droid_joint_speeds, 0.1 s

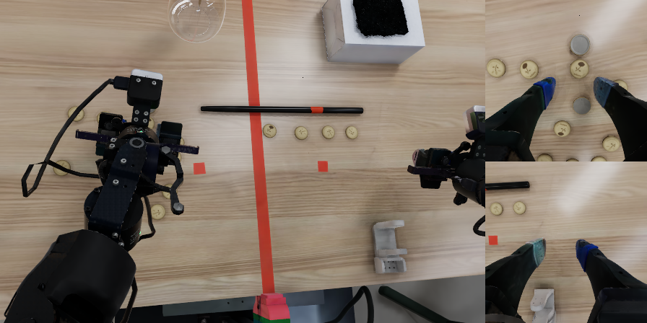R joints -5 44 -15 91 45 -16 -44, 287 -262 90, 49 -3 -87, -7 -100 0, 33. L joints -27 -30 51 56 -50 9 31, 352 192 22, 48 -6 -88, -14 -99 -1, 45. Camera 151 201 701, 20 -24 -95, -6 -97 23

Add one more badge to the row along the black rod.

[0.00, 0.00, 0.00, 0.00, 0.00, 0.00, 0.00, 0.64, -0.12, 0.20, 0.02, -0.44, 0.02, -0.15, -0.14, 0.50]
